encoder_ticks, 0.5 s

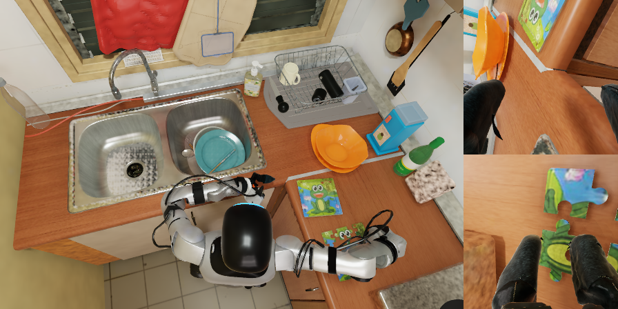R joints -43 -118 93 33 8 -73 67, 1 -403 45, -45 9 -89, 85 33 -40, 22. L joints -53 34 -63 -17 9 11 -27, 256 -99 68, 22 -87 -45, -47 30 -83, 70. Camera -118 26 1010, 47 2 -88, 7 -100 2
1564,700,3101,2426,2137,1213,2809,22,1442,2430,1333,1853,2147,2177,1739,70

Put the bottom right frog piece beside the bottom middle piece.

1577,697,2986,2325,2354,1554,2990,22,1442,2430,1333,1853,2147,2177,1739,70
